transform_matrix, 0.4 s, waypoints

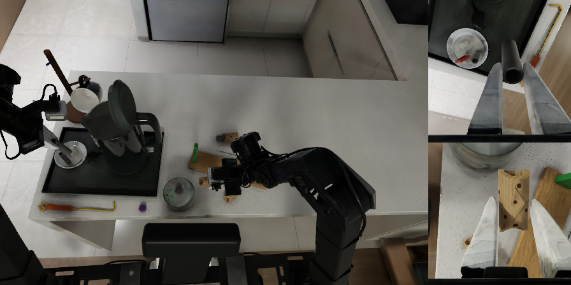R 294 -72 88, 12 61 -78, 96 11 24, 30. L 337 346 235, 6 -30 -95, -94 -34 4, 19. Camera -5 -3 871, 48 -9 -87, -2 -100 9
right matrix: -0.234 0.964 0.123 0.294 0.786 0.113 0.607 -0.072 0.572 0.239 -0.785 0.088; gripper: 0.030
left matrix: 0.336 -0.940 0.063 0.337 -0.892 -0.339 -0.298 0.346 0.301 0.044 -0.952 0.235; gripper: 0.019

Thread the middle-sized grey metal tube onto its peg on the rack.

right matrix: -0.231 0.968 0.095 0.300 0.832 0.146 0.536 -0.077 0.505 0.203 -0.839 0.072; gripper: 0.028
left matrix: 0.234 -0.968 0.089 0.368 -0.945 -0.248 -0.212 0.383 0.228 -0.035 -0.973 0.215; gripper: 0.006
